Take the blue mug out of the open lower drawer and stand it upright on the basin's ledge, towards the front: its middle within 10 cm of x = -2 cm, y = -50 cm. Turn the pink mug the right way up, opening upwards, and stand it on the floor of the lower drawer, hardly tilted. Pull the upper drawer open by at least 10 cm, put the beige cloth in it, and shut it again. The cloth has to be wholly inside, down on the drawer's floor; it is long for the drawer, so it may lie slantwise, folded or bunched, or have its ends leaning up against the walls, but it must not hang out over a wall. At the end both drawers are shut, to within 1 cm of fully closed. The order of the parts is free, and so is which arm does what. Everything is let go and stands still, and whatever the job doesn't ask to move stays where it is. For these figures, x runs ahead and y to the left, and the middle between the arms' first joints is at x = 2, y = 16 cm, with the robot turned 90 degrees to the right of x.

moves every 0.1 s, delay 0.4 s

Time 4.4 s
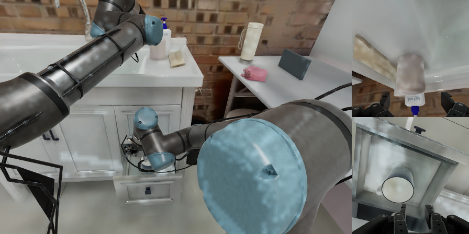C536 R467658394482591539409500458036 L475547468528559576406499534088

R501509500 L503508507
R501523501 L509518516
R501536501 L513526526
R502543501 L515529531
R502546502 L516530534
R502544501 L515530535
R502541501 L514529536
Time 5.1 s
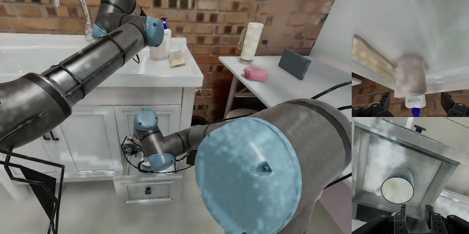C536 R466661394482590539409500458036 L477550470528559576406499534088

R501535500 L512525532
R501530500 L509521528
R501521500 L505515520
R501514499 L502509513
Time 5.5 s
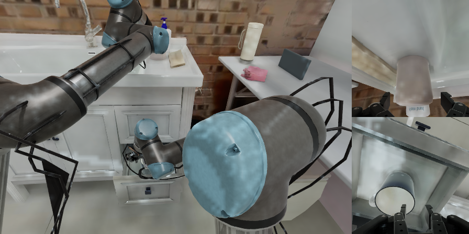C536 R467672395482590539409501458036 L481557478528559576406499535088

R501508499499500500464 L500505507500499499460
R501504499499500500464 L499502504500499499460
R501502500499500500464 L499500502500499499460
L499500502
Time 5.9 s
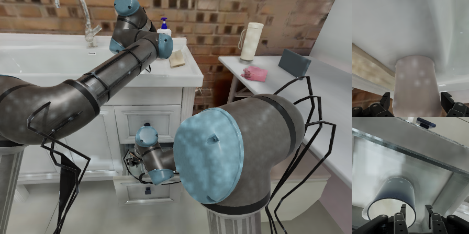C536 R467678395482590539409501458036 L483562484528559576406499535088

R501501500500500500481 L499500501500500500460
R501501500500500500493 L498500501500500500460
R501501500500500500493 L498500501500500500460
R501501500500500500493
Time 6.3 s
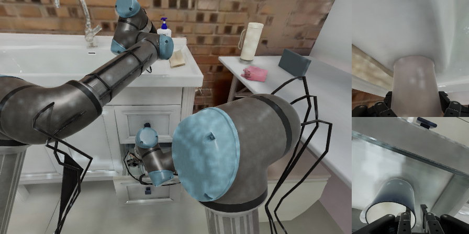C536 R467679395482591538409500457008 L483563485528559576406500534079

L498500501
L498500501
hold
hold
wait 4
